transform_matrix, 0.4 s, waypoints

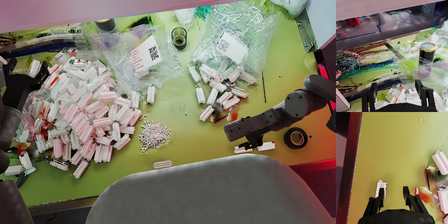R 228 -196 59, -10 39 -91, 98 22 -1, 36. L 475 338 219, 94 -24 -24, -26 -97 -5, 72. Camera 117 33 889, 26 -4 -97, -15 -99 0
right matrix: -0.192 0.976 -0.101 0.228 0.893 0.217 0.394 -0.196 0.406 -0.014 -0.914 0.059; gripper: 0.036
left matrix: 0.219 -0.256 0.942 0.475 -0.109 -0.965 -0.237 0.338 0.970 -0.051 -0.239 0.219; gripper: 0.072

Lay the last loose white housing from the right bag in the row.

right matrix: -0.605 0.765 -0.220 0.341 0.718 0.644 0.264 -0.135 0.344 0.002 -0.939 0.065; gripper: 0.037
